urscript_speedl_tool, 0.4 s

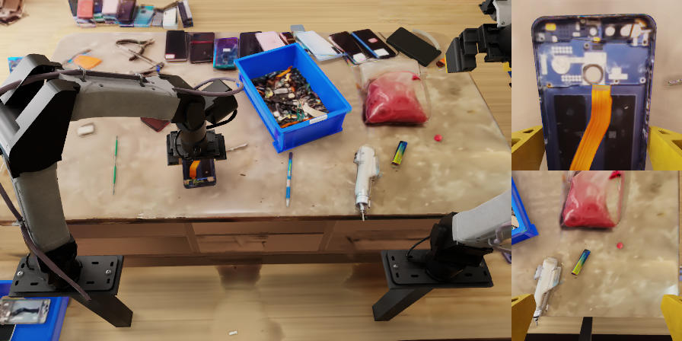R 417 429 534, -1 90 44, 100 -1 4, 94. L -133 689 513, -7 97 24, 99 3 15, 75. Camera 727, 1 82 57, 100 -1 0

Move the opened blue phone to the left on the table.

speedl(in_tool([0.000, 0.000, 0.000, 0.00, 0.00, 0.00]), a=5) # right
rq_move(0) # right
speedl(in_tool([-0.004, -0.090, -0.030, -0.03, 0.00, 0.09]), a=5) # left
rq_move(165) # left
